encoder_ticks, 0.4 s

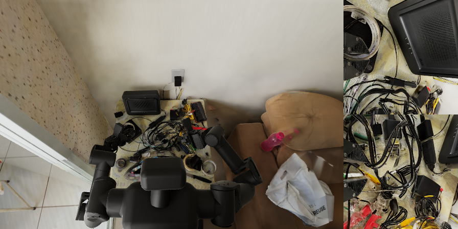R joints -28 -37 31 -114 -86 72 -39, 447 -93 52, 41 35 -84, 53 -84 -9, 30. L joints 7 22 4 -127 1 58 -36, 468 230 61, 68 -40 -61, -51 -86 0, 11. Camera -87 -43 1302, 48 2 -87, 3 -100 0
1733,1623,2401,756,1069,2873,1609,30,2132,2302,2089,603,2058,2708,1638,11

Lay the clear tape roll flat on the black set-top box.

1733,1622,2402,756,1068,2871,1609,30,2135,2300,2086,616,2055,2691,1641,0
